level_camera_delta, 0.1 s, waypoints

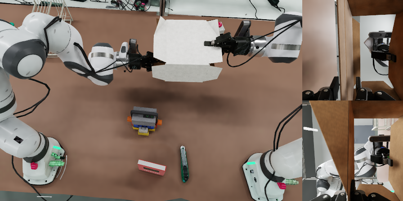R 240 729 609, -100 0 5, 0 100 0, 4. L 72 869 614, 100 0 -4, 0 -100 -2, 30. Camera 1110, 1 90 43, 100 -1 0

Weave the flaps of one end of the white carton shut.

R500500500500500500497 L471501501500500500499
